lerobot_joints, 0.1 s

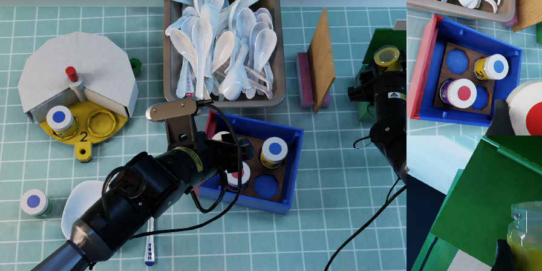R joints 7 107 -60 56 -22 104, 506 -303 134, 85 -21 -48, -5 88 -47, 44. L joints -44 87 -76 0 42 -49, 314 6 238, 46 -44 -77, -3 -87 48, 46. Camera 53 40 1034, 33 0 -94, -1 -100 0
{"right_j1.pos": 6.7, "right_j2.pos": 106.8, "right_j3.pos": -60.4, "right_j4.pos": 56.0, "right_j5.pos": -21.5, "right_j6.pos": 104.2, "right_grip.pos": 44, "left_j1.pos": -43.9, "left_j2.pos": 87.4, "left_j3.pos": -76.5, "left_j4.pos": 0.1, "left_j5.pos": 42.1, "left_j6.pos": -48.6, "left_grip.pos": 46}

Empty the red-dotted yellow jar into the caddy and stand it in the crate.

{"right_j1.pos": 5.8, "right_j2.pos": 107.4, "right_j3.pos": -61.2, "right_j4.pos": 57.5, "right_j5.pos": -20.1, "right_j6.pos": 110.6, "right_grip.pos": 0, "left_j1.pos": -43.9, "left_j2.pos": 87.4, "left_j3.pos": -76.5, "left_j4.pos": 0.1, "left_j5.pos": 42.1, "left_j6.pos": -48.6, "left_grip.pos": 1}
